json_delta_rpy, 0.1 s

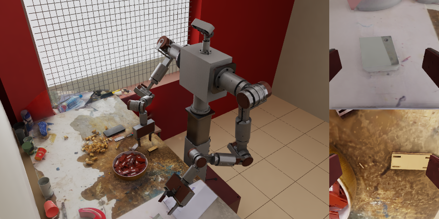R 373 -125 87, 0 0 -100, -99 -12 0, 83. L 544 417 130, 72 1 -69, 0 -100 -2, 84. Base. Camera 997 1127 1316, -44 -70 -56, -85 53 0

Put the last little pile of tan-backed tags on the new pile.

{"right": {"position": {"x": 21.5, "y": -2.8, "z": -1.9}, "grip": 1.00}}
